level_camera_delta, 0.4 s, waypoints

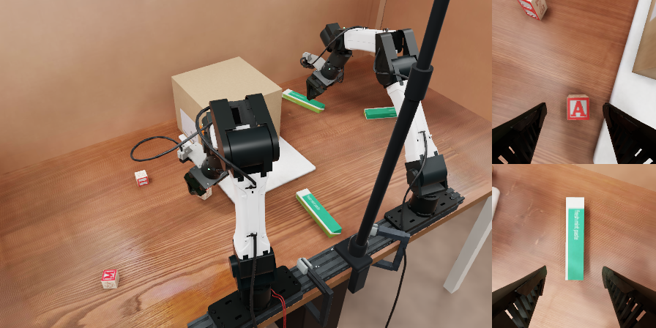R 236 773 1275, -31 91 27, 66 0 75, 80. L -121 798 844, -36 88 32, 66 0 75, 69. Camera 844, 0 65 76, 100 1 0

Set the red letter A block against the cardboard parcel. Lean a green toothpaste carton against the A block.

R493532507498500499500 L492483506511540495499
